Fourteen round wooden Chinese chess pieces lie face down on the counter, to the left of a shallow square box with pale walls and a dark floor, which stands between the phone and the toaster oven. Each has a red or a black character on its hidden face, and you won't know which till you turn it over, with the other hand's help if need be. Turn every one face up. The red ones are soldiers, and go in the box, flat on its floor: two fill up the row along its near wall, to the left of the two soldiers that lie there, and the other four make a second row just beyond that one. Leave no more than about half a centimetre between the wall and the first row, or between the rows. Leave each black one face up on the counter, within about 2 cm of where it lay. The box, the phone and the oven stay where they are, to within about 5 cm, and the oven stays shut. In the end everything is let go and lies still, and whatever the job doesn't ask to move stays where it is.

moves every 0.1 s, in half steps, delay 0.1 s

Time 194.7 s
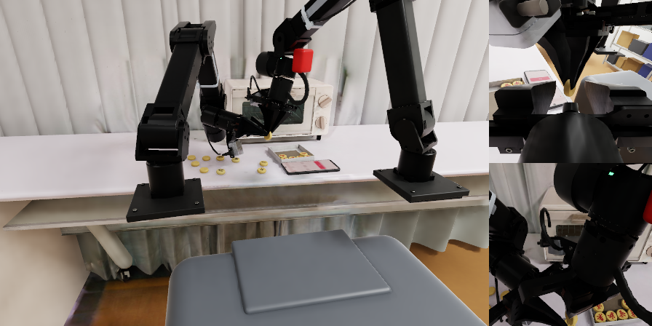C523 R517562440475595483435470430008 L520560440589516458462475411043

R501496503537364520500 L501502498
R501496503537364520500 L501504498
R499496502537364520500 L501504498
R497496501537364522500 L500504500
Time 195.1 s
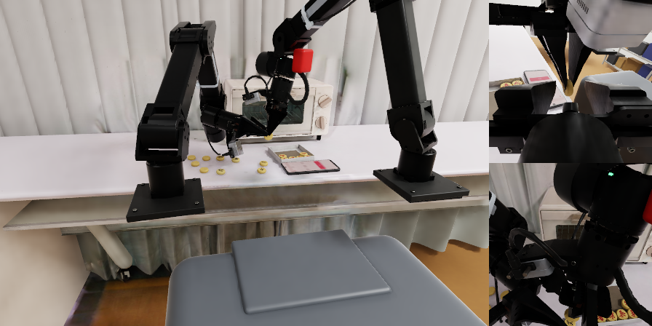C523 R517562440477596484514487402008 L520561440589516458462475411043

R497496501535366521500
R498494499535366521500
R499494497526400516500
R499494497517432511500
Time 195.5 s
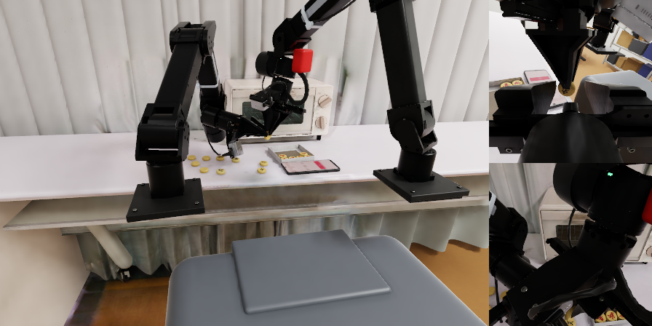C523 R517561439477596485581511442008 L520561440589516458462475411043

R499494497509466505500
R500494496503484503500
R500494496 L500502500500500500478
R501494496 L500502500500500500478
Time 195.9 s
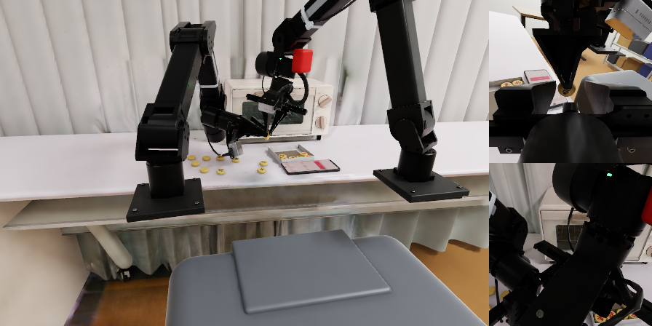C523 R516562439477596486591516462008 L520561440589516458462476411039

R501494496 L500500500500500500487
R506496502
R506496502
R504496501
